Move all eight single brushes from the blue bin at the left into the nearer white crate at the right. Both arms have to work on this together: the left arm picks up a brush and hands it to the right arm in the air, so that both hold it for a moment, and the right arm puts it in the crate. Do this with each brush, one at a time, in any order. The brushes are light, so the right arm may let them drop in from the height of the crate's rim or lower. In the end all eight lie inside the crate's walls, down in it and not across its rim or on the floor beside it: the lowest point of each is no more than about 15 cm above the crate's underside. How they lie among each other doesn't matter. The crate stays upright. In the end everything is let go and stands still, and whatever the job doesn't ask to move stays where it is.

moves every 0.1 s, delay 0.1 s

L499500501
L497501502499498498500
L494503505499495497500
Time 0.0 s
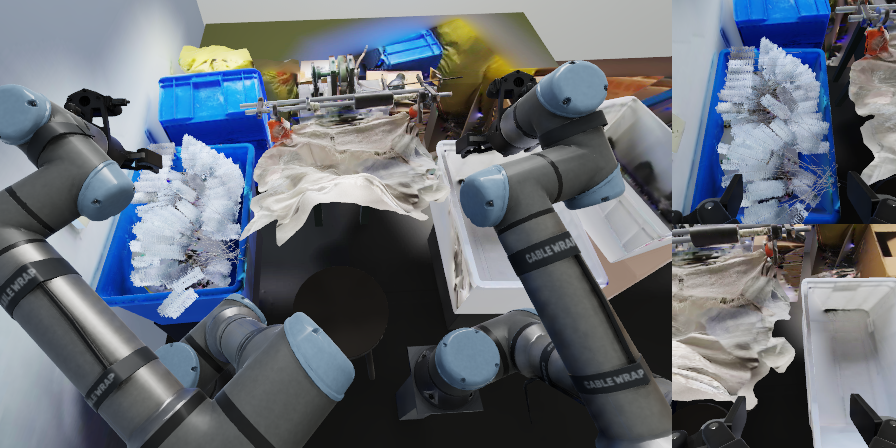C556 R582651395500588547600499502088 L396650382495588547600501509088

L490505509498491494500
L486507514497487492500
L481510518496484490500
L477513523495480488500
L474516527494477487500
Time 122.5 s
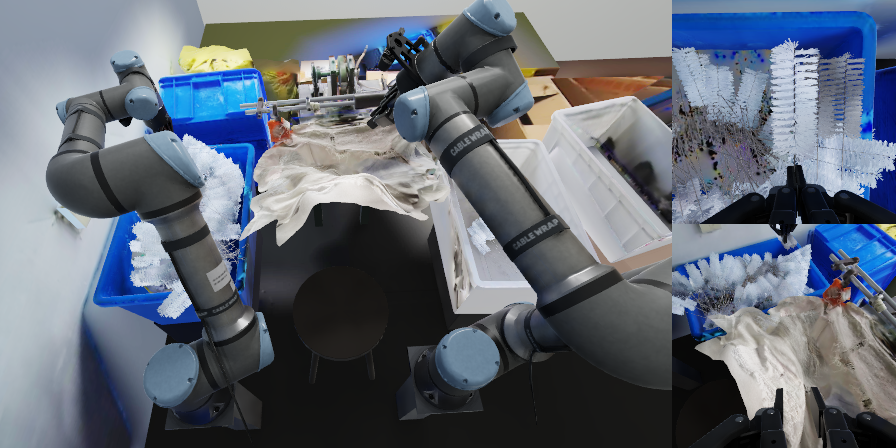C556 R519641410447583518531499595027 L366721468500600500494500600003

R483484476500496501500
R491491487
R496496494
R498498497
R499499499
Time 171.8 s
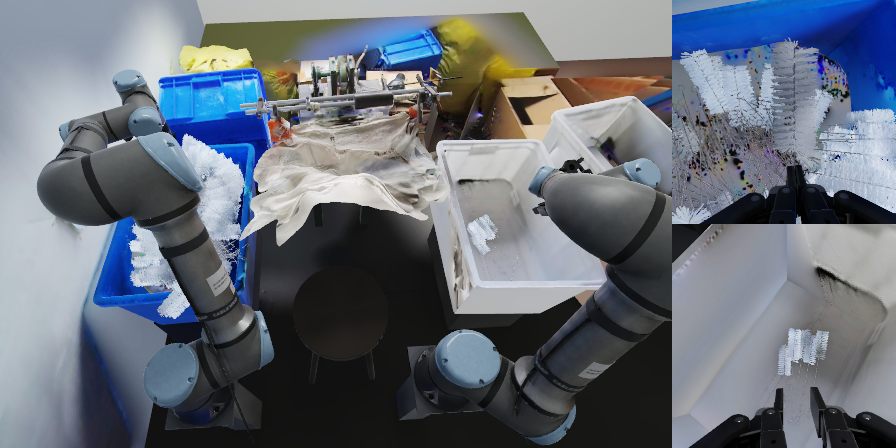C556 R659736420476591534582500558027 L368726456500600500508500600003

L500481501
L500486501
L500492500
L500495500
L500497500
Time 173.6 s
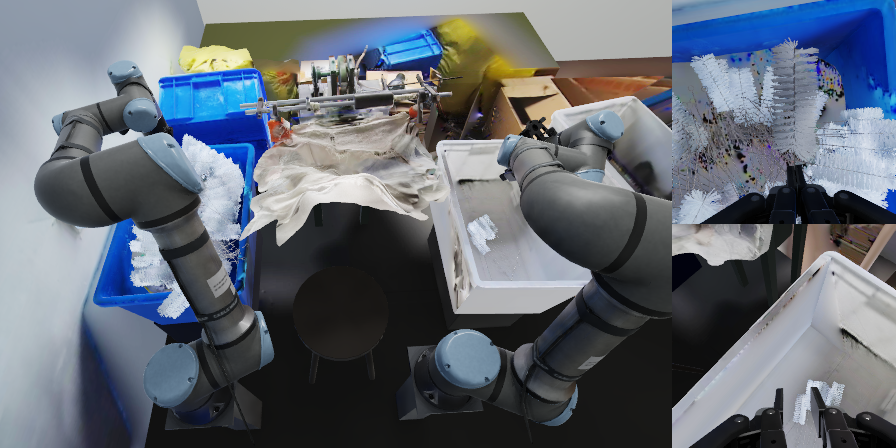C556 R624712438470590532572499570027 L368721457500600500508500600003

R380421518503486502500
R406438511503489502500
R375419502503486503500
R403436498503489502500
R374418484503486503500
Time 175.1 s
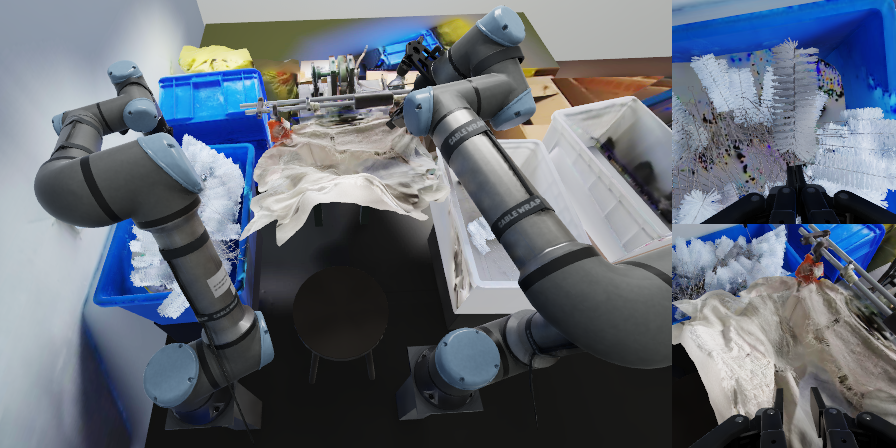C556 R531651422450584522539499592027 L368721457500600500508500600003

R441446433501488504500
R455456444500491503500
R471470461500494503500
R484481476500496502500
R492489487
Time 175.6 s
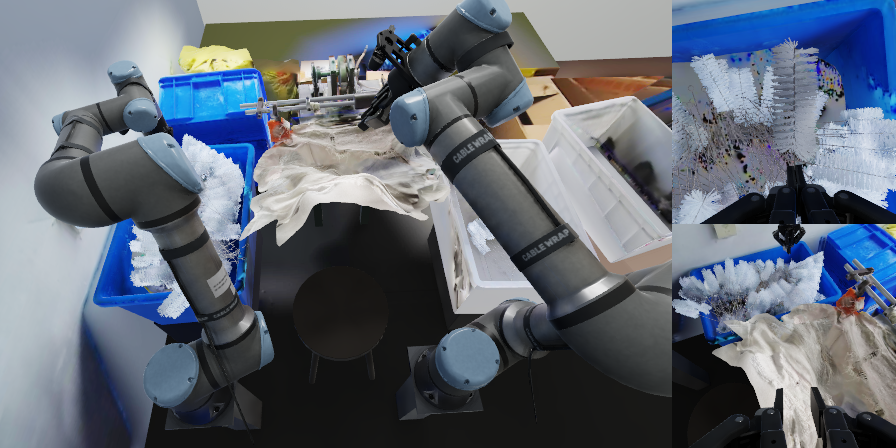C556 R516638406446582517529500596027 L368721457500600500508500600003

R497494493
R498496496
R499497498
R500497499
R500498499
R500498499
R500498499
R500498499
R500498499
R500498499
R500498499
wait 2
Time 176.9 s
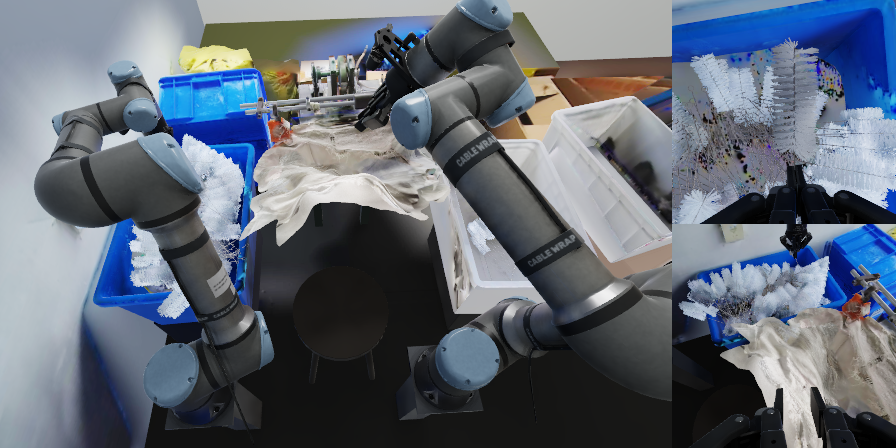C556 R515637404445582516528500596027 L368721457500600500508500600003

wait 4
L511494503501501499497
L542478509501502498497
L590453514502504496497
L645424514502506493497
L628431510502505494497
L598447505502504495497
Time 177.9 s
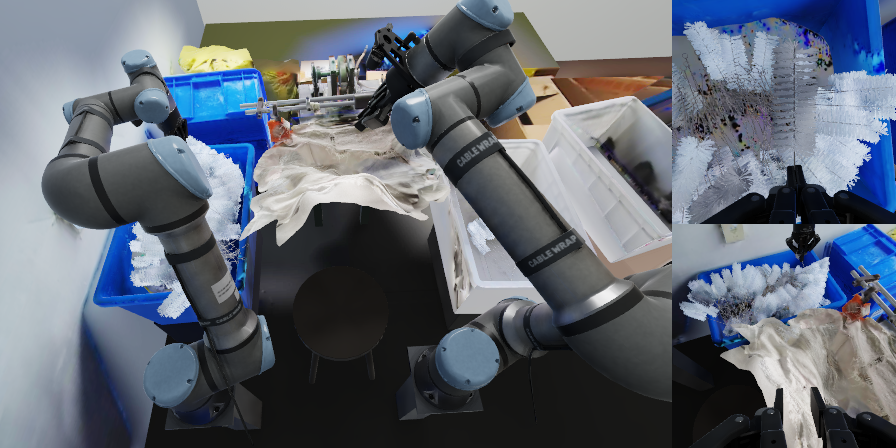C556 R515637404445582516528500596027 L391710459504600501512499599003

L627433493501505493497
L598448492501504495497
L648421475500506492497
L619436477500505494497
L590451480500503495497
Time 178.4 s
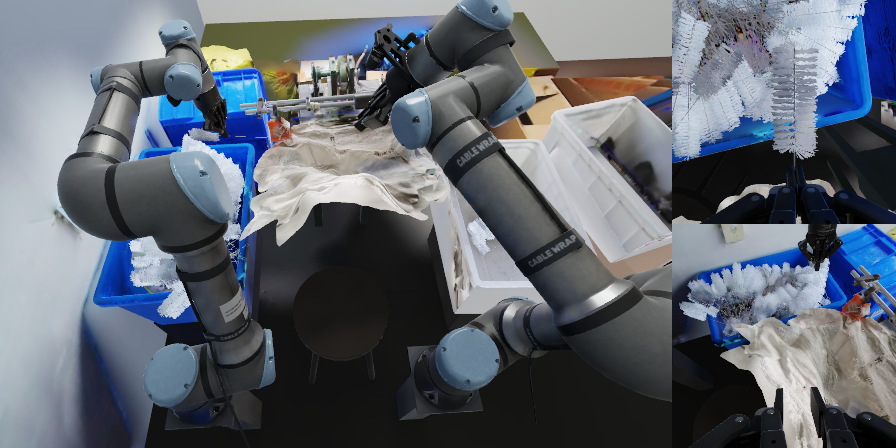C556 R515637404445582516528500596027 L426691456511599501516497599003

L622433459499505494497
L595447465499504495497
L636424436498506492497
L607439446499505494497
L580454457499503495497
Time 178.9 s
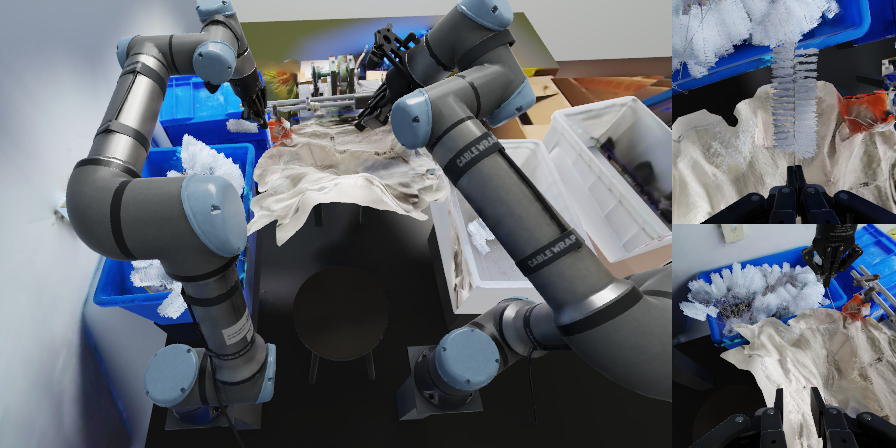C556 R515637404445582516528500596027 L460673443517599499521498598003

L596442436498504494497
L608433417497505494497
L592442426497505495497
L588442420497505495497
L567454433497504496497
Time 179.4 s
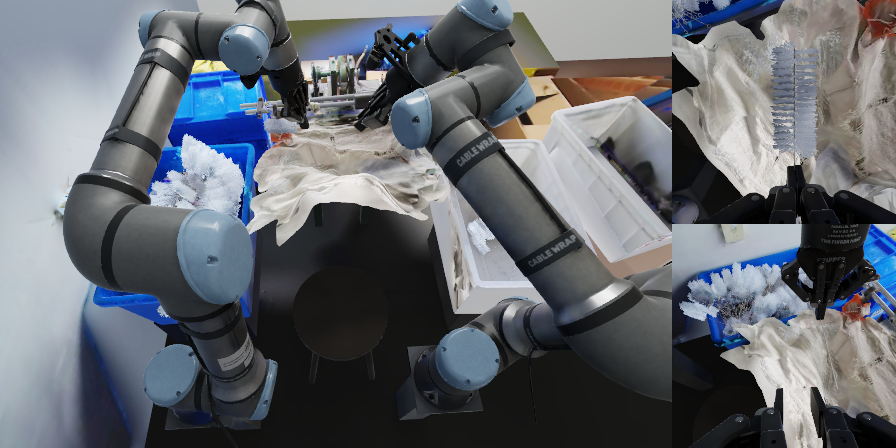C556 R515637404445582516528500596027 L488656422522597495526499597003

L546467451498503497497
L529479468499502498497
L515488483
L507494491
L503496496
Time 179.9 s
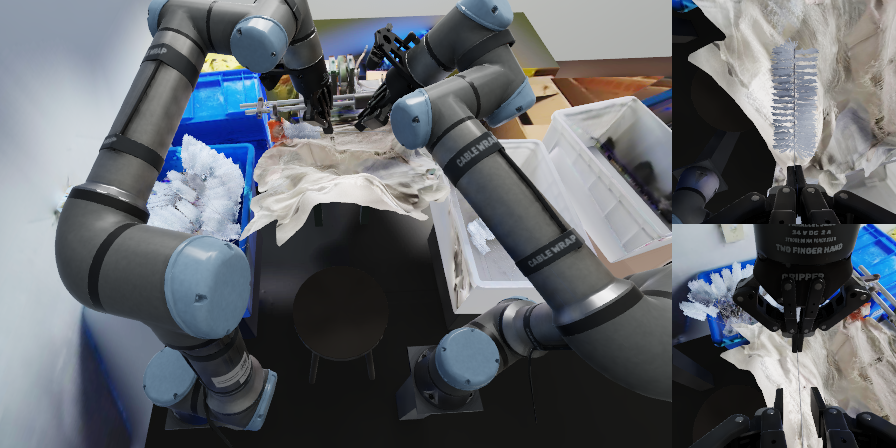C556 R515637404445582516528500596027 L498648410525597493528500596003

L502497498
L501498499
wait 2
L499493500
L498488500
L496483500
L495481500
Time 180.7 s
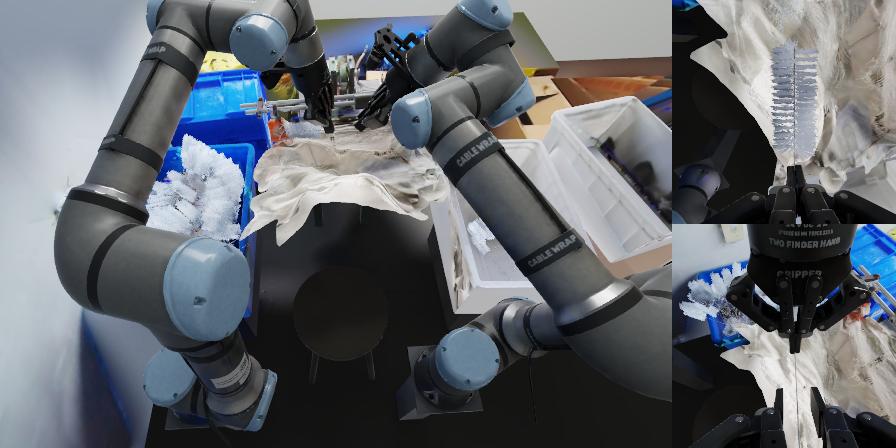C556 R515637404445582516528500596027 L498646409525597493528500596003

L495483501
L495486501
L497491501
L498495501
L498498501
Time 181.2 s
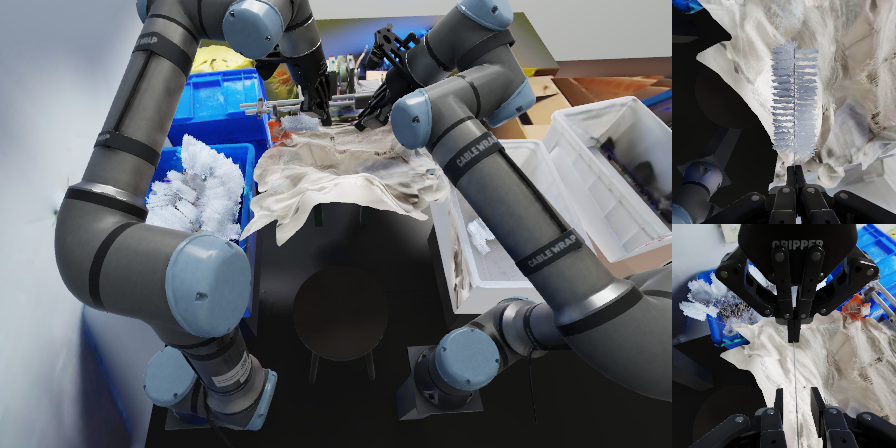C556 R515637404445582516528500596027 L497641409525597493528500596003

hold
hold
hold
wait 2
R500500501500500500474
R499501501500500500474
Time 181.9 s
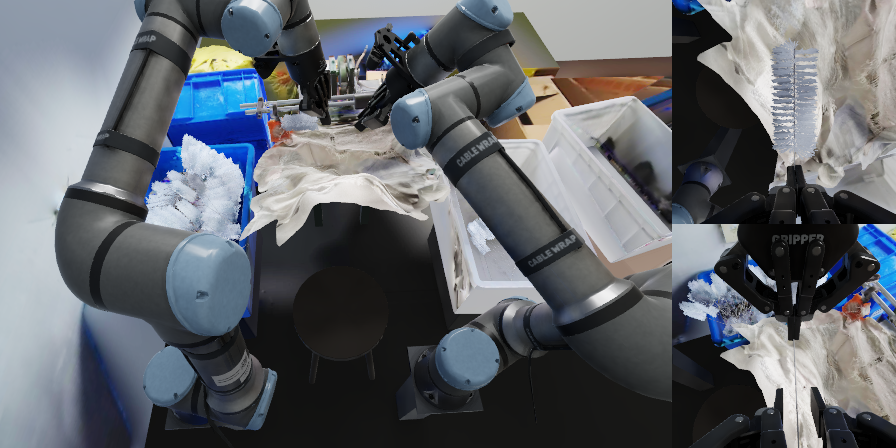C556 R515637404445582516528500596027 L497641409525597493528500596003

R499501501500500500474
hold
R500501500500500500485
hold
hold
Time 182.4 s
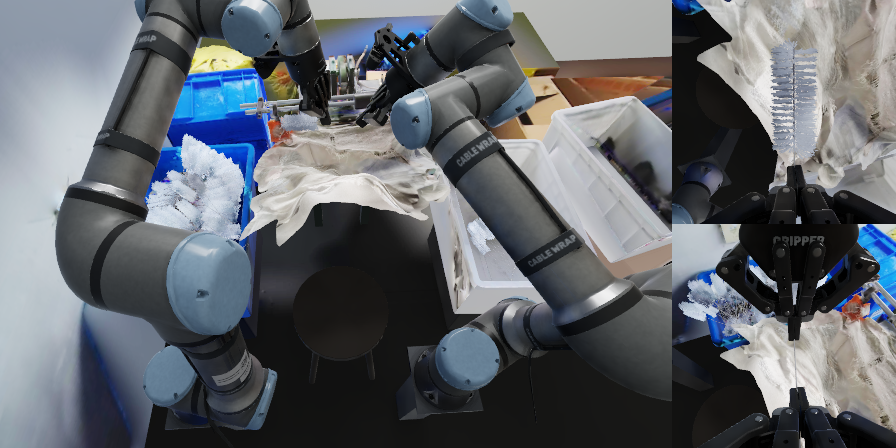C556 R515637405445582516528500596004 L497641409525597493528500596003

L501499500500500500540
L500498500500500500540
L499493500500500500540
L498487501500500500540
L496483501500500500540
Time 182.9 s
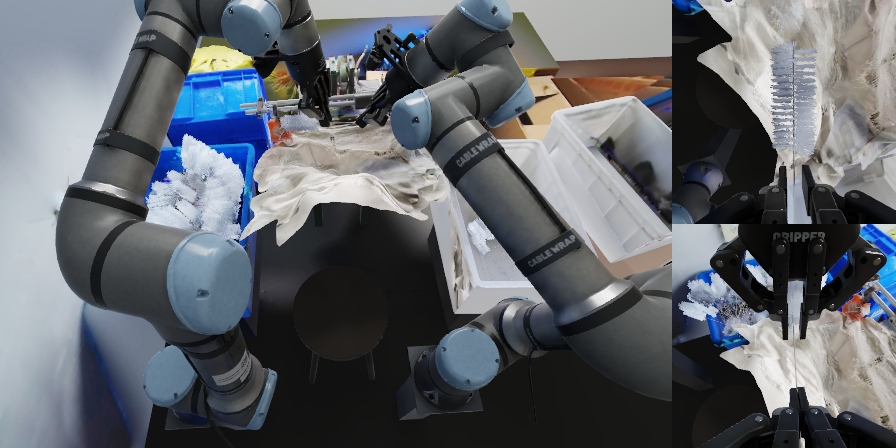C556 R515637405445582516528500596004 L497640409525597493528500596032

L495480502500500500540
L495484501500500500540
L497489501500500500540
L498494501500500500533
L499498501500500500518
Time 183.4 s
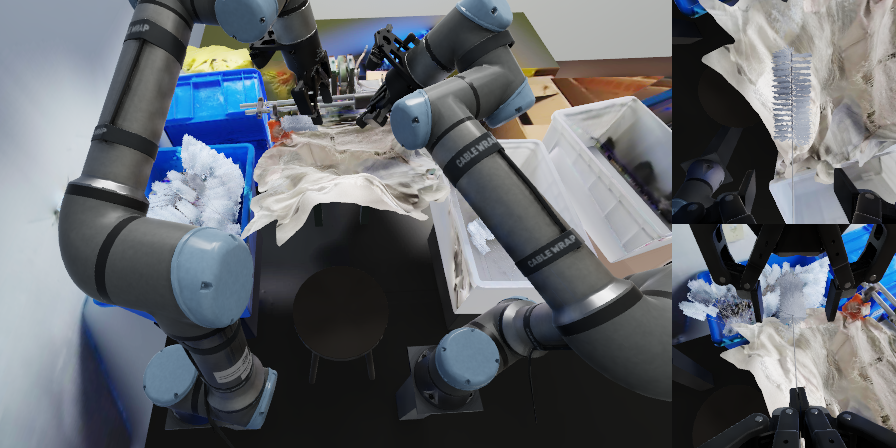C556 R515637405445582516528500596004 L496636410525597493528500596081

L499499500500500500506
L499500500500500500505
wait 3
R501502504
R506508514500502500497
R515518529499504501497
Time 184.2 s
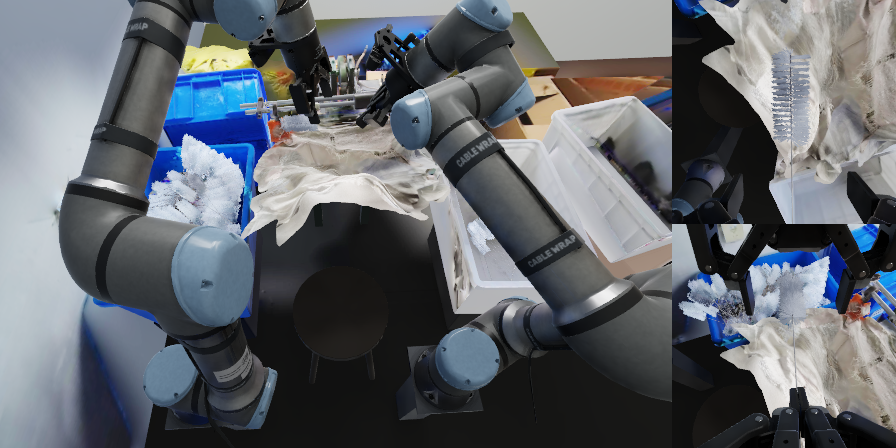C556 R515637405445582516528500596004 L495635410525597493528500596087

R527531547499506502497
R543546564498509504497
R562560579498511506497
R584573588499513507497
R571560570499511506497
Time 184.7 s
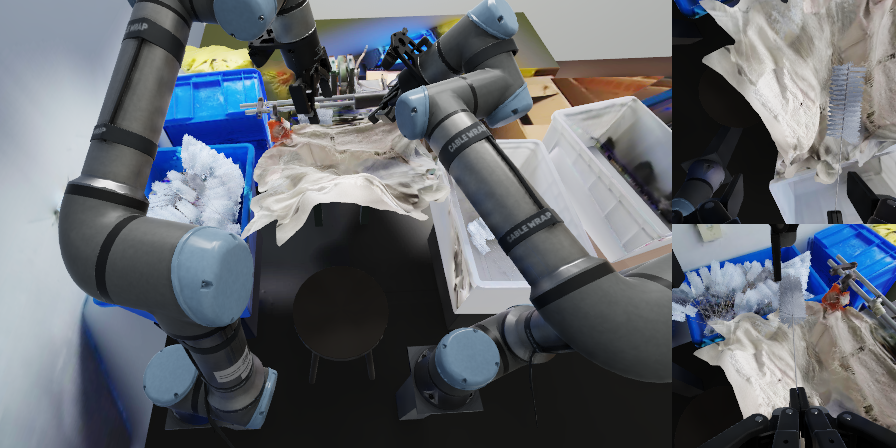C556 R527649422443580520536502593004 L495635410525597493528500596087

R590569571500512507497
R611578568501514508497
R593564552501511506497
R616575549502514508497
R588557532502510506497
